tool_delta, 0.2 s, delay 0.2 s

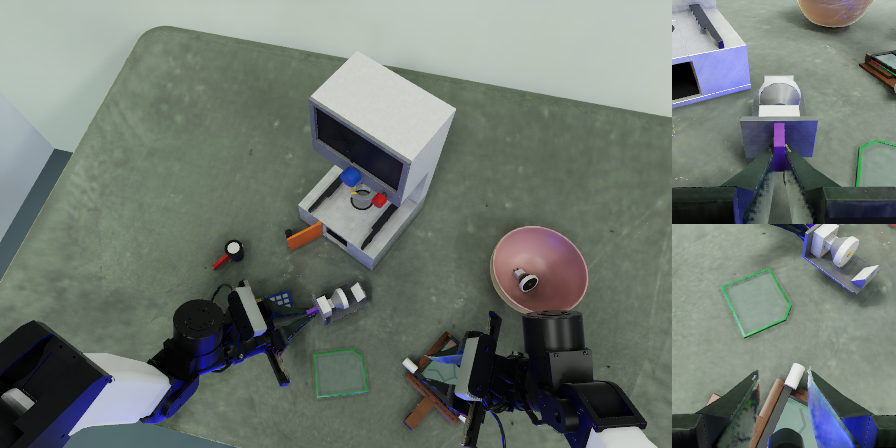R 130 688 94, -66 71 22, 34 3 94, 28. L -48 742 185, 83 38 41, 44 -1 -90, 6. Camera 787, -1 91 42, 100 1 0

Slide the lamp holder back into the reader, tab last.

R426468466474518526499 L488451484548504483494
